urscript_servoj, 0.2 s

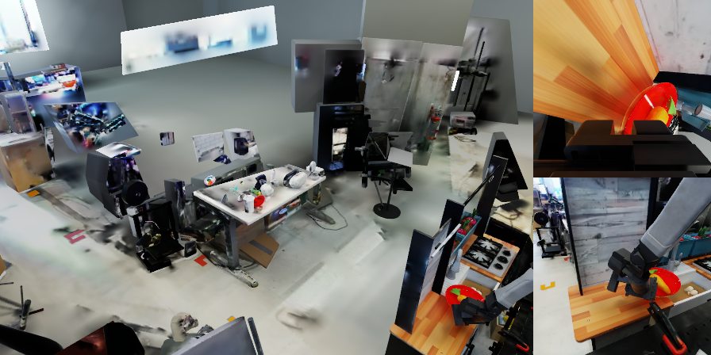R joints 26 141 79 -14 35 -24, 414 75 168, 43 -43 -80, 56 -57 61, 4. Camera 295 1574 1551, 62 -62 -49, -71 -71 0
servoj([0.4462, 2.4677, 1.3871, -0.2418, 0.6076, -0.4113])
rq_move(243)

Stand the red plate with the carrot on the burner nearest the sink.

servoj([0.4444, 2.4791, 1.3970, -0.2612, 0.6075, -0.4134])
rq_move(255)
